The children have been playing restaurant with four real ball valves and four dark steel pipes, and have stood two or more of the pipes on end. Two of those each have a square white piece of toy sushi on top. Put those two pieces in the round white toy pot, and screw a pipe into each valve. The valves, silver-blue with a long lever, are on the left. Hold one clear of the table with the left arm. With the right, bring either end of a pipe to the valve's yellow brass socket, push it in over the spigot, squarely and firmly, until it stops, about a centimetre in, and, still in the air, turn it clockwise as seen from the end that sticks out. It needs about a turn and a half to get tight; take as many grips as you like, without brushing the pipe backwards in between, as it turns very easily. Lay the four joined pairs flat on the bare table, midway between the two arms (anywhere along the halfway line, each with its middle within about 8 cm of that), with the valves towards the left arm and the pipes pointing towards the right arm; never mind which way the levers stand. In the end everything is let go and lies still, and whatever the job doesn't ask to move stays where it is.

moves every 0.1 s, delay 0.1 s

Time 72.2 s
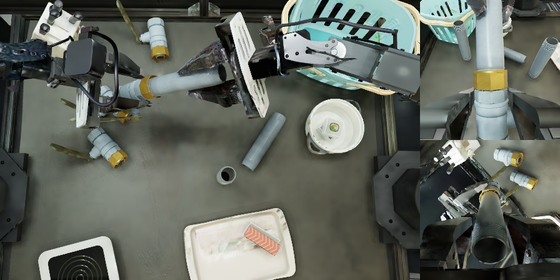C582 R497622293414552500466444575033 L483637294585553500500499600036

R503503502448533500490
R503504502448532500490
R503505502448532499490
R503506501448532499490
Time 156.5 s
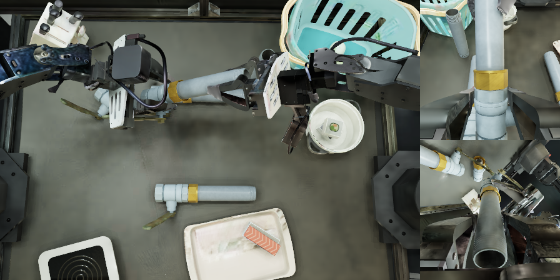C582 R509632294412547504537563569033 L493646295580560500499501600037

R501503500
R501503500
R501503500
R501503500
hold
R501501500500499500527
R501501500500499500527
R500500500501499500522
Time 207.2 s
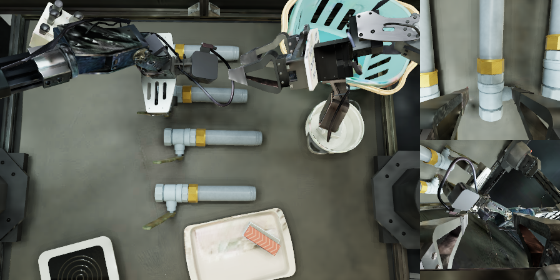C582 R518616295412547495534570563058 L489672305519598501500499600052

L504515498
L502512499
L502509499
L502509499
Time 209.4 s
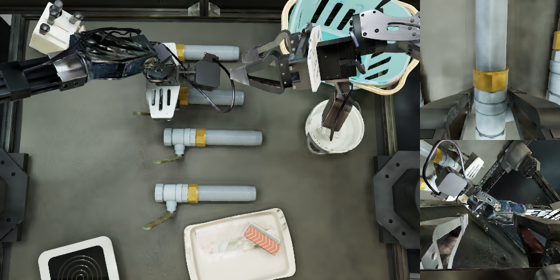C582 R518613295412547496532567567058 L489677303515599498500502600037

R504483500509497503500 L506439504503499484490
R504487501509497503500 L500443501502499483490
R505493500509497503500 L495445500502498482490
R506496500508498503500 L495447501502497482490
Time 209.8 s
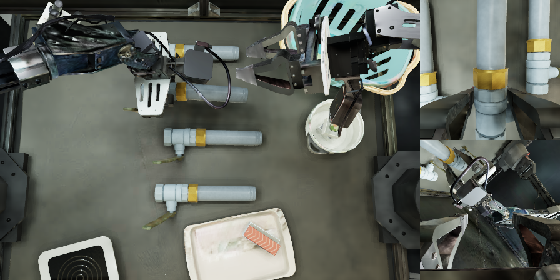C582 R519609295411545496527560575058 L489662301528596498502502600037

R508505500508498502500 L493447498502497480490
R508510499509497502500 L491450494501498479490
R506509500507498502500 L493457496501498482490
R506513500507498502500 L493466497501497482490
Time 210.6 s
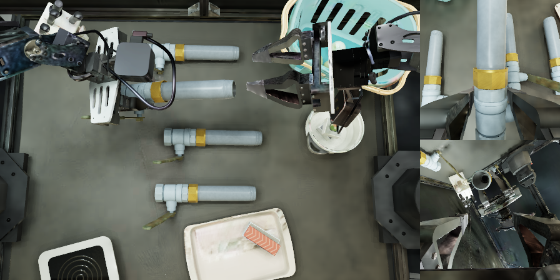C582 R523616294409540498518545587058 L483645294560580498503500600037

R502513501503500501500 L501494504500496490490
R501511500 L501494505500497491490
R500510500502500500500 L501492505500497491490
R500509500 L501492506500496492490
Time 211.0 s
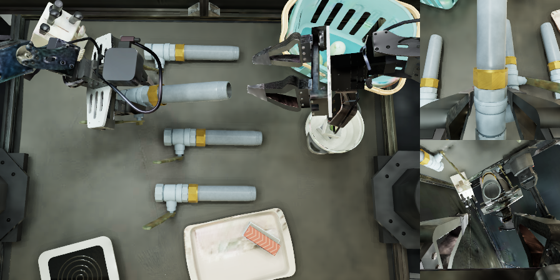C582 R524620294408539499517542589058 L483646293566575498503501600037

R500510500502499500500 L501492506500496492490
R501509500 L501492505500497492490
R501508499 L501491506500497494490
R500505499 L501489507500497495490
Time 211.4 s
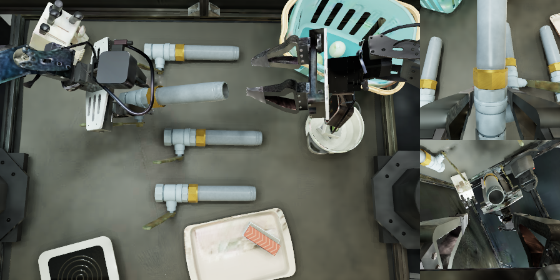C582 R524622294408539500516540590058 L482648293570571498502501600037

R500503500 L502488506501497496490
R500503500 L502488506501497496490
R500503500 L502489506501498497490
R500502500 L502488505500498497490
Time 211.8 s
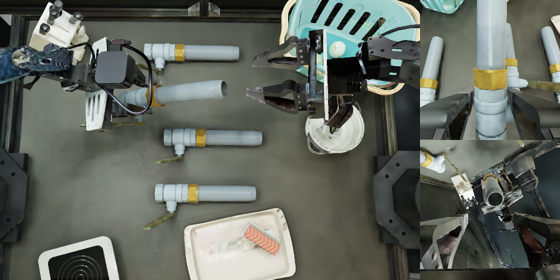C582 R524623294408539500517540590058 L482648293571570499501501600037

L502489505500498497490
L502491505
L502495503
L502497502
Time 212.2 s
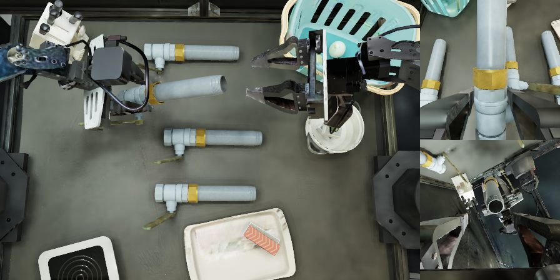C582 R524623294408539500517540590058 L482646294572569500499501600037

L502497501
L502497501
hold
hold
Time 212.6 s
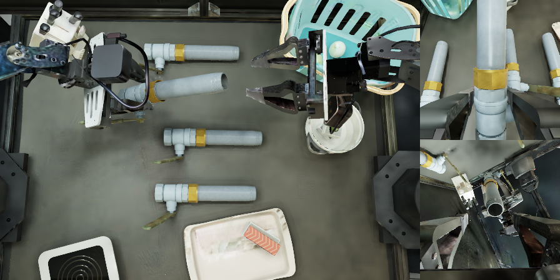C582 R524623294408539500517540590058 L483645295573569500499501600037

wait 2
R489497498501500495500
R477495496501501489500
R466497496502500493500
R462505496503498498500
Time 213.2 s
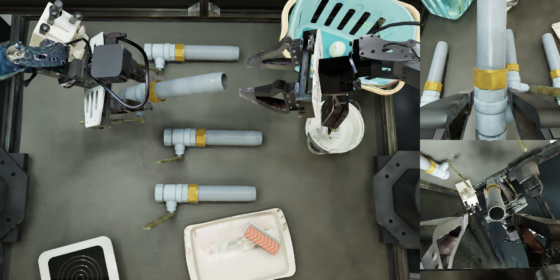C582 R520624294412547500521540589058 L483645295573568500499501600037

R465510500
R469508502
R473505500
R482499499
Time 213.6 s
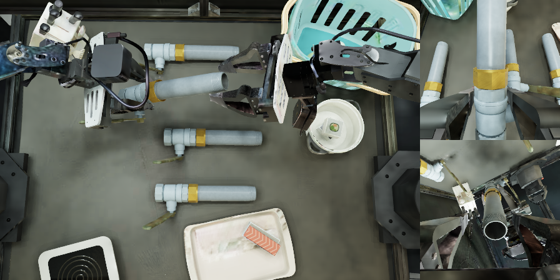C582 R509629294413549500521538590058 L483645295573568500499500600037

R485497499
R485496500
R485496499
R487496498
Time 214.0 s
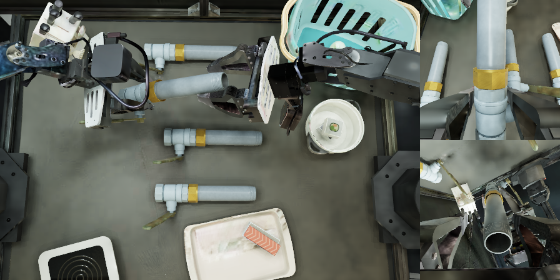C582 R505631294413549500522539590058 L483645295573568500499500600037

R488496498
R489495499
R489494498
R489494498
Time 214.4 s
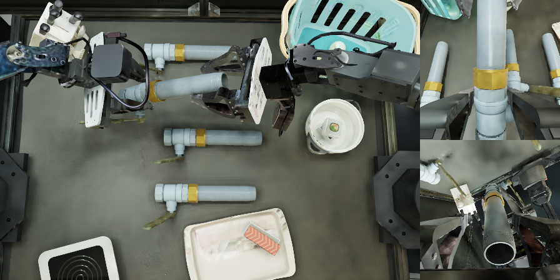C582 R502633294413549500522539590058 L483645295573568500499500600037

R490493498
R492493498
R494491498
R495491498
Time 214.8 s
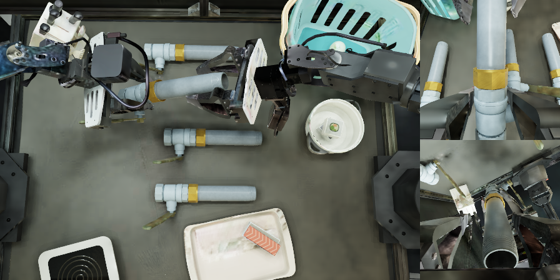C582 R501634295413549500522539590058 L483645295573568500499500600037

R495491497
R496491497
R496491497
R496492498
R498493499
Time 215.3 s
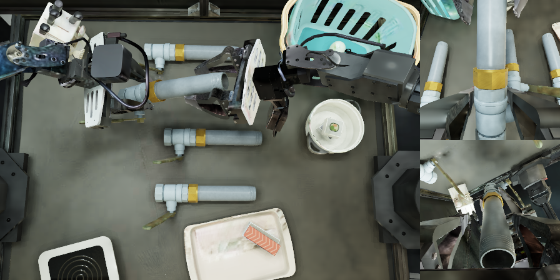C582 R500633294412548500521539590058 L483645295573568500499500600037

R499495500
R500497500
R500497500
R500497500
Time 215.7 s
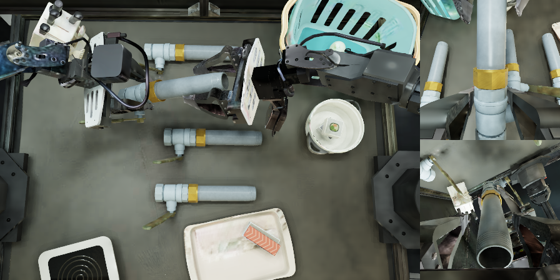C582 R499632294412547500521538590058 L483645295573568500499500600037

hold
hold
hold
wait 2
R500499499500501499460
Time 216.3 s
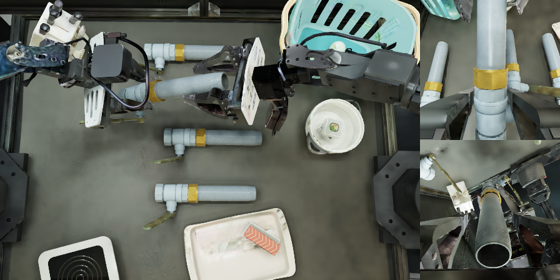C582 R499632294412547500520538590058 L483645295573568500499500600037

R500499499501502499460
R500499499501502499460
R500500500500501499468
R501501499499501500468
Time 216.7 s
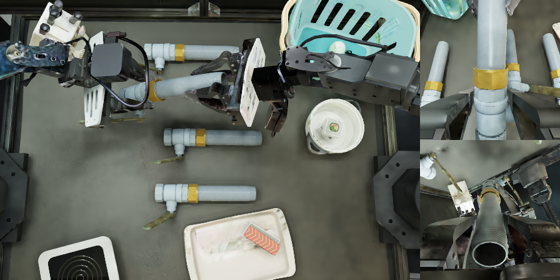C582 R499631294412548502522537590033 L483645295573568500499501600037

R500501500499500500468
R500501500489506500490
R500501499478512501490
R500502500472516501490
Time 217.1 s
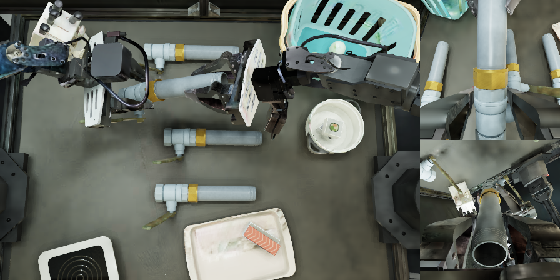C582 R499631294412548502524540589033 L483645295573568500499501600037

R499502500470517501490
R500501500480511500490
R500501501490505500490
R500501502496503500490
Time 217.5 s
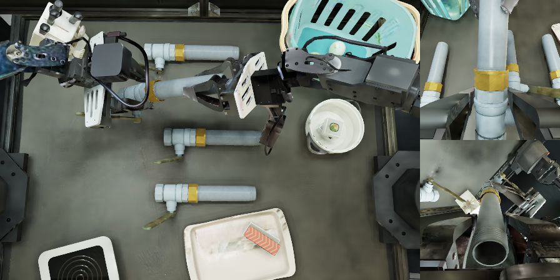C582 R499631293412548502536564568033 L483645295573568500499501600036

R500501502496502500490
R499501502497502500490
R500501501497502500490
R500501502497502500490
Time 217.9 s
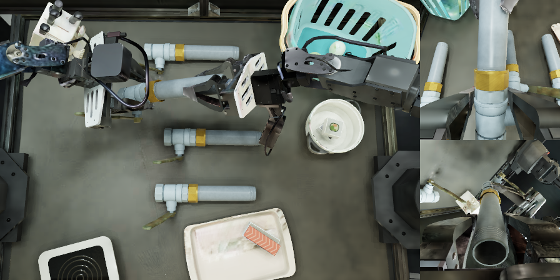C582 R499631293412548502537564567033 L483645295573568500499501600036

hold
R500502501
R500501502
hold
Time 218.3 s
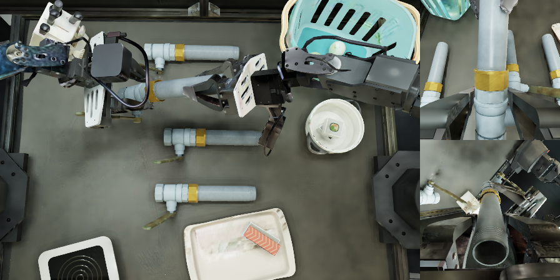C582 R499631293412548502538566565033 L483645295573568500499501600036

R500501501500500500527
R500502501500500500527
R500501500501499500522
R500502499
hold
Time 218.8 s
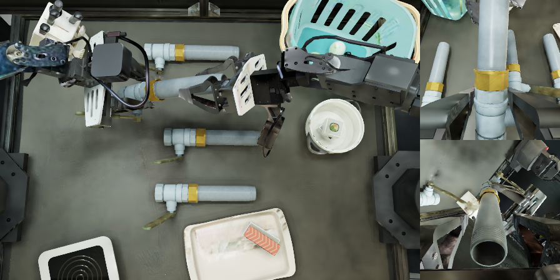C582 R499631293412548502538568563058 L483645295573568501499500600036

L499501498
hold
R514493500
R527486499
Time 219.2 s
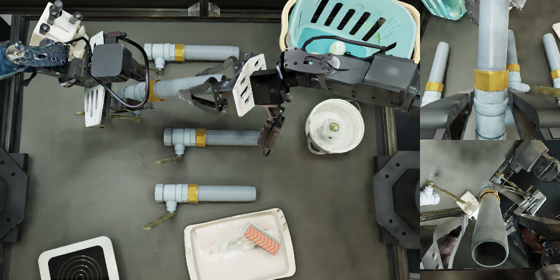C582 R499631293412548502537566565058 L483645295573568501499500600036

R535481498
R538482497
R538483496
R537485495
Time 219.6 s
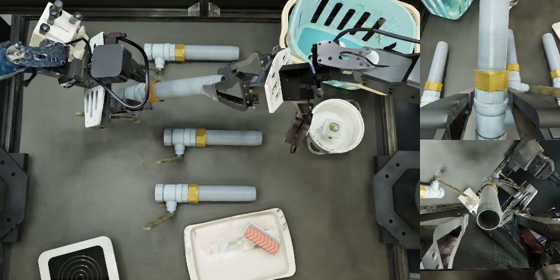C582 R510625293412547502537566565058 L483645295573568500499500600036

R524492497
R512499497
R505505497
R503505497
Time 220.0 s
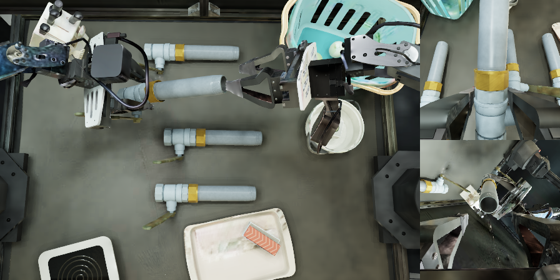C582 R517620293412547502537566566058 L483645295573568500499501600036

R502505497 L504502503500500508490
R501503498 L508504506500500515490
R501502498 L516514511502501518490
L522525513502503519490
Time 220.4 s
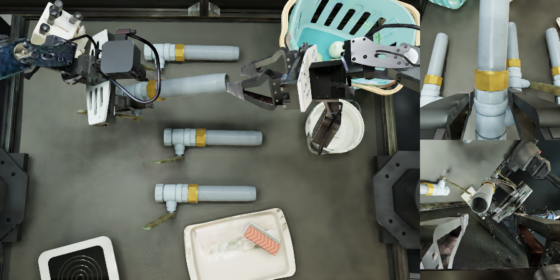C582 R518621292412548502537566565058 L483647296565576500497503600036

L520526512502502515490
L519528513502502513490
L520530514502501513490
L521532515502501514490
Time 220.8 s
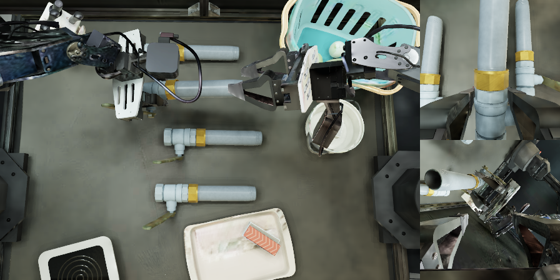C582 R518622292412548502538566565058 L488657299549587499498502600036

L521533514503501515490
L518531512503502515490
L516526510503502513490
L511513507502501507490
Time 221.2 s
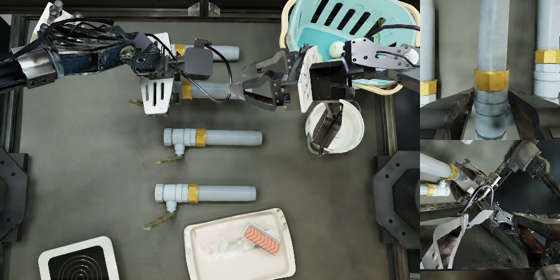C582 R518622292412548502538566565058 L493669303531595499498502600036

L508511505502501504490
L506511504502501502490
L506512503503501502490
L506509502
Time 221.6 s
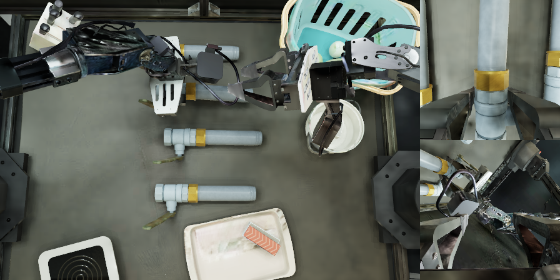C582 R518622292412548502538566565058 L494675304525597498498502600036

L506507502
L506505502
L505505502502501500490
L504506501
